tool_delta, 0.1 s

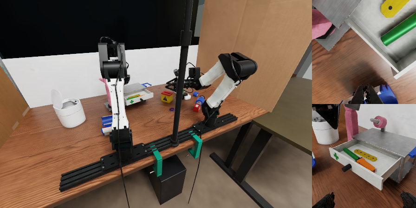R 77 321 790, -97 14 19, 19 0 98, 61. L -229 342 747, -10 99 10, 97 12 -23, 0. Camera 528, 0 51 86, 100 0 0

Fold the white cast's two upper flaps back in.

R500500500500500500499 L472493496493501450500
